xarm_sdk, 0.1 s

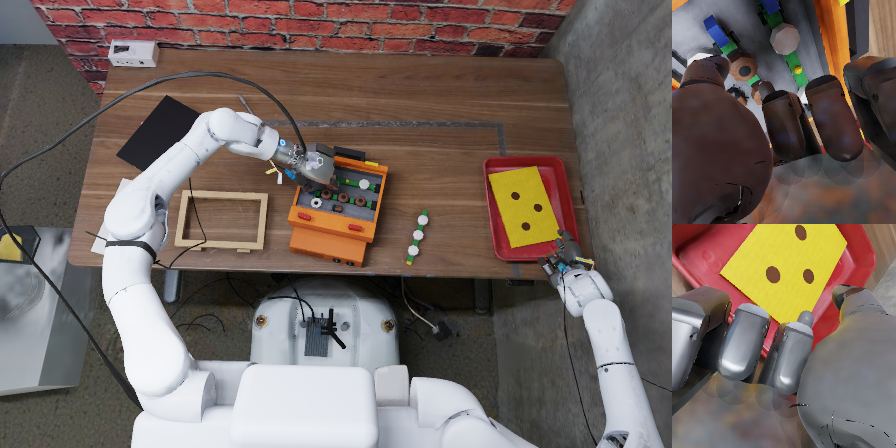R 403 -604 143, 93 4 -35, 34 20 92, 26, tips -19 -138 247, -16 -171 247, -3 -137 150, 18 -140 143, 34 -152 127. L 530 16 129, 11 -1 -99, 20 -98 3, 33, tips -47 145 238, -45 185 237, -19 146 142, 0 150 132, 19 159 122. Camera 29 -29 1306, 32 0 -95, 3 -100 1
right.set_servo_cartesian([403.2, -603.6, 142.6, 111.1, 9.8, 96.2])
right.set_gripper_position(235)
right.move_thumb(-18.6, -138.2, 246.6)
right.move_index(-16.4, -171.5, 246.6)
right.move_middle(-3.4, -137.1, 149.9)
right.move_ring(18.2, -140.1, 142.8)
right.move_little(34.1, -151.8, 126.8)
left.set_servo_cartesian([530.3, 15.7, 128.6, 178.3, -5.8, 11.6])
left.set_gripper_position(299)
left.move_thumb(-46.7, 144.5, 238.0)
left.move_index(-45.3, 184.9, 237.3)
left.move_middle(-19.0, 145.6, 141.8)
left.move_ring(-0.2, 150.5, 131.6)
left.move_little(19.0, 158.8, 122.1)

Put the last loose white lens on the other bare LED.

right.set_servo_cartesian([403.3, -603.6, 142.7, 111.2, 9.8, 96.2])
right.set_gripper_position(257)
right.move_thumb(-18.4, -138.6, 246.5)
right.move_index(-16.2, -170.9, 246.4)
left.set_servo_cartesian([524.1, 17.2, 128.8, 178.3, -6.0, 7.9])
left.set_gripper_position(323)
left.move_thumb(-46.4, 145.1, 237.9)
left.move_index(-45.1, 184.4, 237.2)
